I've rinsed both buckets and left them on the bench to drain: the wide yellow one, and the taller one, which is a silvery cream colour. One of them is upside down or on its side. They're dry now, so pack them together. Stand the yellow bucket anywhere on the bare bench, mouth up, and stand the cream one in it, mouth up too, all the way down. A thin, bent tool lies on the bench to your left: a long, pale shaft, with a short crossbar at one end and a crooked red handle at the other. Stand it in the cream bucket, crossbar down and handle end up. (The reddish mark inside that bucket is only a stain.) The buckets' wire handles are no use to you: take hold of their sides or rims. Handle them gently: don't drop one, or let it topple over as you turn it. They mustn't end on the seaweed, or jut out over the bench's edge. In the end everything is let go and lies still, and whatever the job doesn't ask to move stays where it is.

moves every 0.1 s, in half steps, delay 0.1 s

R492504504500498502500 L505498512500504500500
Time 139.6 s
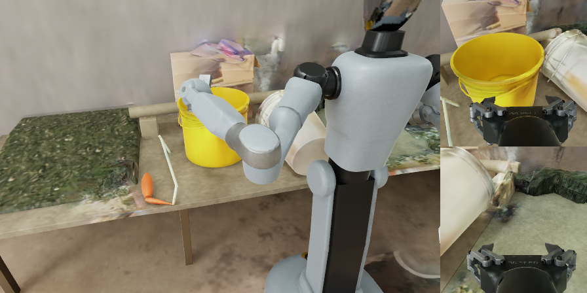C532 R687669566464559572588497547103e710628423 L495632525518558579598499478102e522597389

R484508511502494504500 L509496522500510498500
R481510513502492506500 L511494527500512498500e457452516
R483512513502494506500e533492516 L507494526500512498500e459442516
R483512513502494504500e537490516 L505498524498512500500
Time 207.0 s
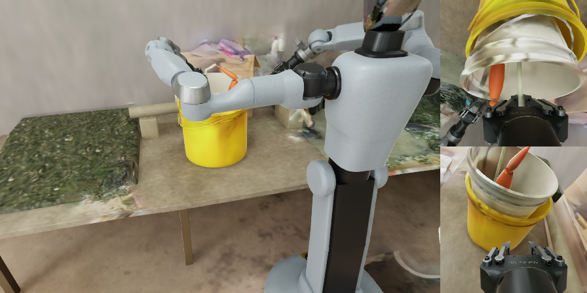C532 R559625605428569510479465591036e696555566 L483607573551555567420500560012e481580438

L502520506496502504490
L500514506
L500512504496500502490
L498514504496500502490
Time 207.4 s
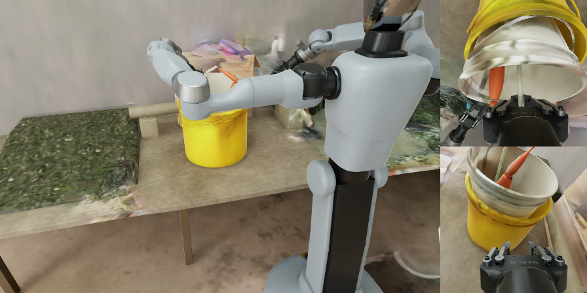C532 R559625605428569510479465591036e696555566 L484610574550557565421499561012e481580440

L498514504
L498514504498500504490
L498514504496500504490
L500514506
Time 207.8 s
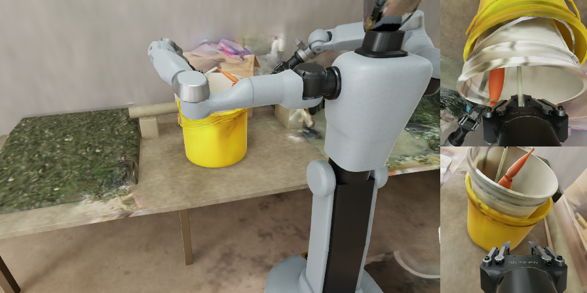C532 R559625605428569510479465591036e696555566 L484611574550558564421499562012e481580440

L500514504496502502490
L498514504
L498514504498500504490
L496514504
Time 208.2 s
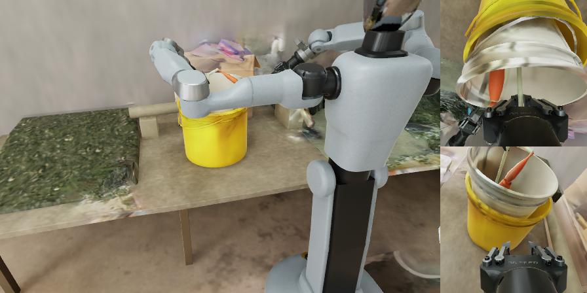C532 R559625605428569510479465591036e696555566 L485613575550560563422499563012e480580442

L498514504498500504490
L500514504
L500514504496502502490
L500510502
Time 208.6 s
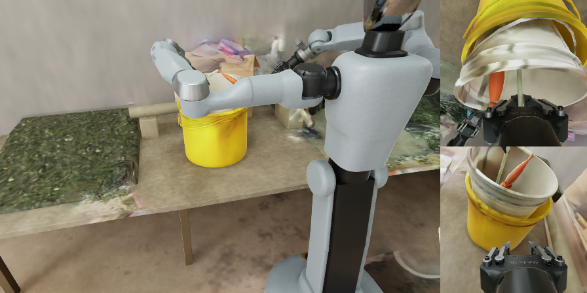C532 R559625605428569510479465591036e696555566 L485614576549561562423498563012e480580442

L496506502
L494504500
L494504500
L494504500
L496504500
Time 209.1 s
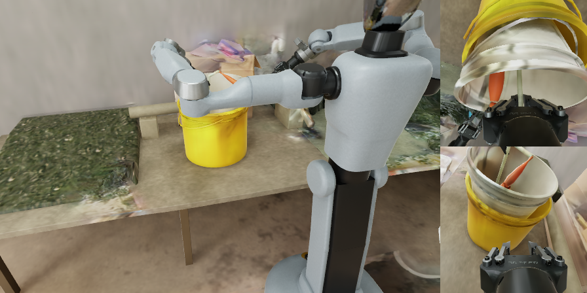C532 R559625605428569510479465591036e696555566 L485615576550562561423498564012e480580443

L498504500
hold
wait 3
L500500500500500500540
L500500500500500500540
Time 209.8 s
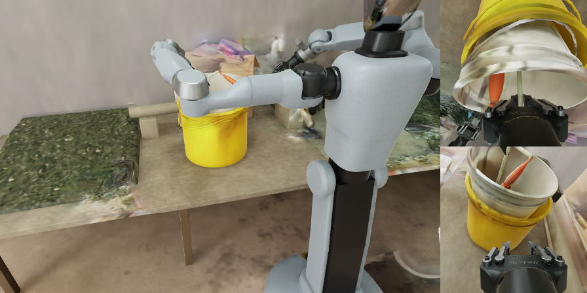C532 R559625605428569510479465591036e696555566 L485615576549562561423498564014e480580443

L500500500500500500537
L500500500500500500518
L500500500500500500506
hold
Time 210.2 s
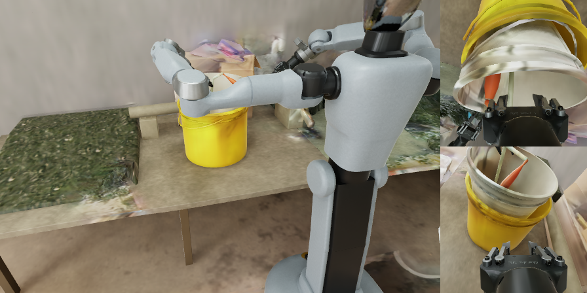C532 R559625605428569510479465591036e696555566 L485615576549562561423498564054e480580443

hold
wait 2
L489484488
L479468477
L464446462
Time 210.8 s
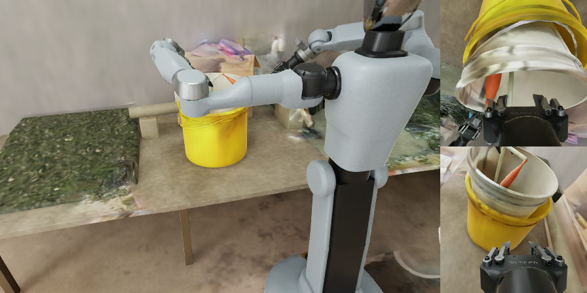C532 R559625605428569510479465591036e696555566 L484614575550562560423499564054e480580443

L458438450
L456434450
L460438454
L468452465
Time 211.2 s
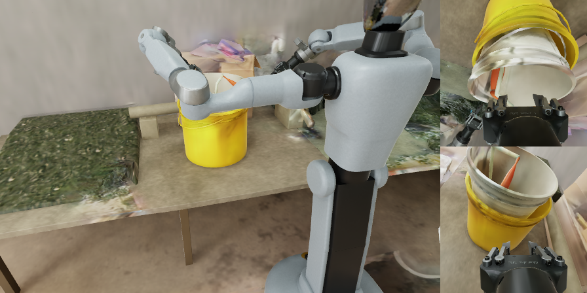C532 R559625605428569510479465591036e696555566 L477602565549562560423499564054e481580440

L475464475
L487482487
L496492496
hold
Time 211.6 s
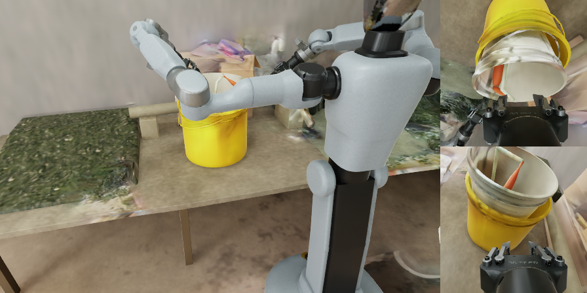C532 R559625605428569510479465591036e696555566 L472596561549562561423498564054e481581440

hold
hold
hold
hold
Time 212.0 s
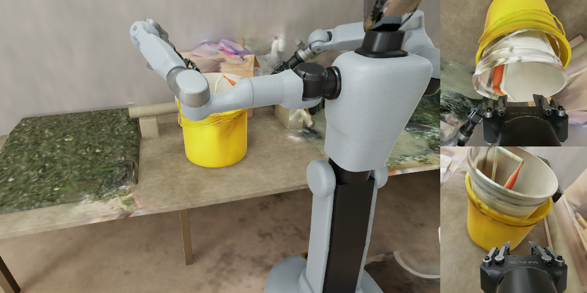C532 R559625605428569510479465591036e696555566 L473596561549562561423498564054e481581440

hold
hold
hold
hold
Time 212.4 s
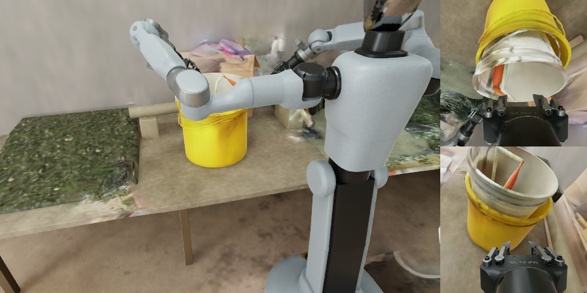C532 R559625605428569510479465591036e696555566 L473596561549562561423498564054e481581440

hold
hold
hold
hold
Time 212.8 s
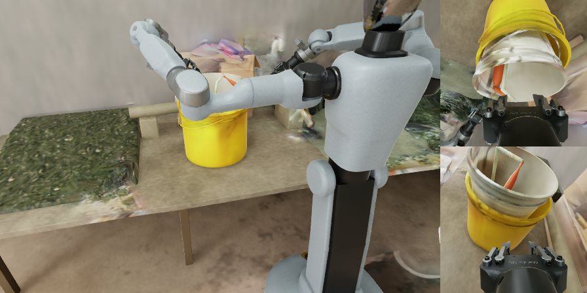C532 R559625605428569510479465591036e696555566 L473596561549562561423498564054e481581440

done
